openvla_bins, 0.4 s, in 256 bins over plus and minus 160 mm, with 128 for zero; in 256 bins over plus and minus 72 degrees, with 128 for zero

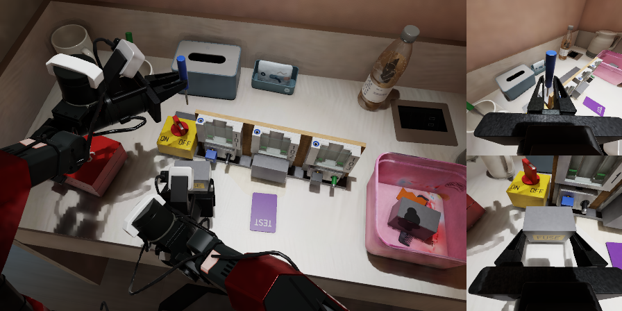R -87 59 727, 4 -54 84, 100 2 -3, 75. L -94 -135 618, 80 -42 43, 59 70 -40, 14. Camera 692, 0 -51 -86

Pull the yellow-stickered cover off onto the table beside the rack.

85 133 131 128 113 104 87 71 78 175 121 109 106 0
